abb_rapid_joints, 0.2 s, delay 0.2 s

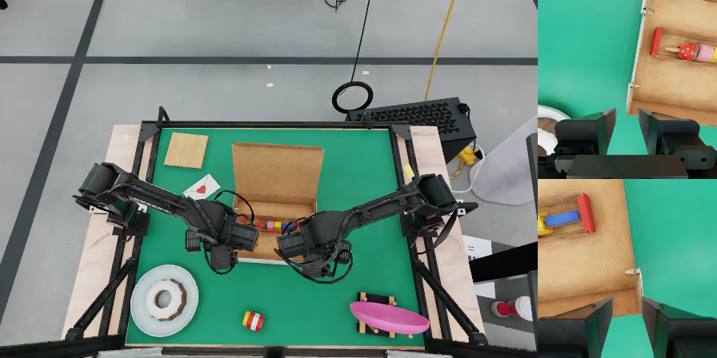R joints 17 113 90 -67 0 -61, -105 -106 95, 0 0 -100, -21 -98 0, 27. L joints -16 104 83 -69 0 68, -92 142 118, 0 0 -100, 9 -100 0, 27. Camera -284 9 1012, 40 1 -91, 1 -100 -1
T_ROB_R: MoveAbsJ [16.6,113.4,90.4,-67.2,-0.3,-61.3], vmax, fine, tool0;
T_ROB_R: g_MoveTo 26.9;
T_ROB_L: MoveAbsJ [-15.9,103.9,82.9,-68.9,-0.4,68.2], vmax, fine, tool0;
T_ROB_L: g_MoveTo 26.8;

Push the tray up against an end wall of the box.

T_ROB_R: MoveAbsJ [14.3,115.3,92.8,-67.5,-0.6,-54.2], vmax, fine, tool0;
T_ROB_R: g_MoveTo 35.4;
T_ROB_L: MoveAbsJ [-14.6,102.1,85.9,-73.7,-0.4,60.3], vmax, fine, tool0;
T_ROB_L: g_MoveTo 30.8;
